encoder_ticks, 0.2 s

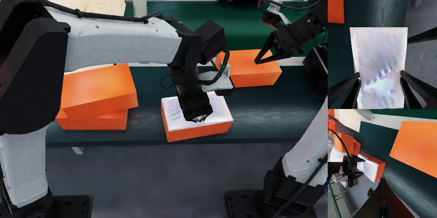R joints -20 113 99 -92 -36 -47, 332 -276 162, -1 62 -78, 37 -73 -58, 0. L joints -54 114 88 -48 8 26, 240 -107 77, 4 -30 -95, -99 -16 1, 78. Camera -90 0 552, 57 -4 -82, -4 -100 2
1821,3333,3178,1000,1643,1515,0,1439,3342,3044,1500,2143,2345,78

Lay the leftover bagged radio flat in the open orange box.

1821,3333,3178,1000,1643,1515,0,1439,3343,3023,1517,2141,2339,68
